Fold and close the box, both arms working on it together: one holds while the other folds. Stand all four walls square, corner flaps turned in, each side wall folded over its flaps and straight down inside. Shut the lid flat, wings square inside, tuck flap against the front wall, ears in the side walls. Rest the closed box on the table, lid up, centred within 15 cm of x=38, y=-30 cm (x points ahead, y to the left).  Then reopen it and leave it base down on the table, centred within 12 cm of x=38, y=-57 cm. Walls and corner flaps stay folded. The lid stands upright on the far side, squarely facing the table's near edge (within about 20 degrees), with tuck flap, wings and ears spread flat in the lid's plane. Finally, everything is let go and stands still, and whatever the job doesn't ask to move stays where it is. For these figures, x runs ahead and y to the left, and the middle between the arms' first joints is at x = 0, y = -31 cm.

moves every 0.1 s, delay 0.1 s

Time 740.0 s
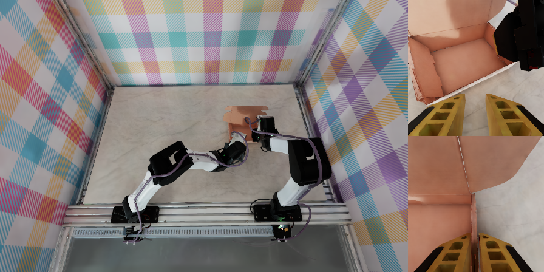C559 R568733394500576565600499501006 L544731376546554571587487453024

L497503507
L496504507
L497504507
L496504508
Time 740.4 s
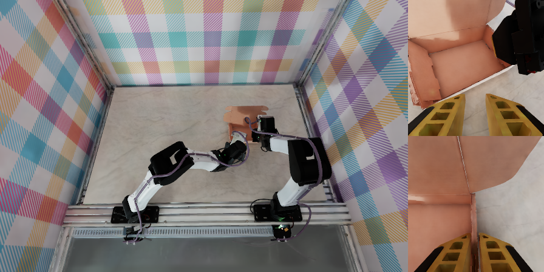C559 R568733394500576565600499501006 L545731376546553571587486453024

L495505507
L493506506498500503500
L492506506498500503500
L492506506498500503500
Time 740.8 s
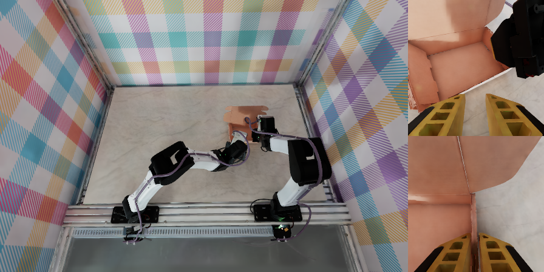C559 R568733394500576565600499501006 L546730377547553571587486453024

L493506505498500503500
L493506504498500503500
L493506504498500503500
L494505504498500503500
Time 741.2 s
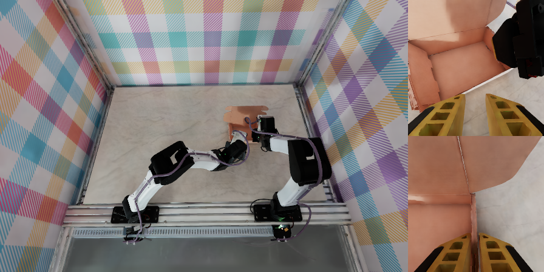C559 R568733394500576565600499501006 L545731377546554571587486453024

L496504503
L498501501
hold
L502498500
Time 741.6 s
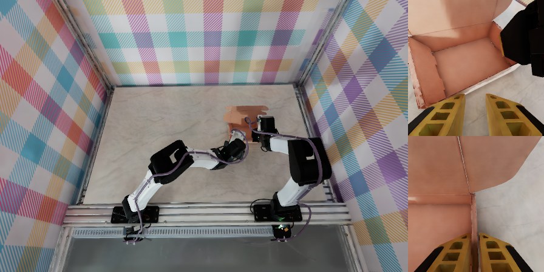C559 R568733394500576565600499501006 L543732378545556570588487454024

L502498500
L502498500
L502498500
L502498500
L502498500
L502498500
L501498499
L501499499
hold
L498498495
L495497490
L491487487
L487477485
